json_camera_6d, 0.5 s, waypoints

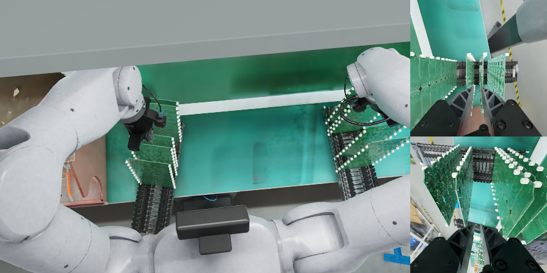R 505 -71 846, 57 25 78, -14 -91 39, 8. L -153 4 829, 13 41 90, -12 91 -40, 11. Camera 1117, 0 -21 -98
{"right": {"position": [0.505, -0.071, 0.846], "rotation": [-0.807, 0.338, 0.485, -0.145, -0.908, 0.392], "gripper": 0.008}, "left": {"position": [-0.153, 0.004, 0.829], "rotation": [0.984, 0.058, -0.171, -0.123, 0.909, -0.399], "gripper": 0.011}}

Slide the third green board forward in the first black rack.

{"right": {"position": [0.496, -0.123, 0.858], "rotation": [-0.709, 0.370, 0.600, -0.139, -0.908, 0.396], "gripper": 0.007}, "left": {"position": [-0.150, -0.013, 0.832], "rotation": [0.874, 0.301, 0.382, -0.135, 0.905, -0.403], "gripper": 0.011}}
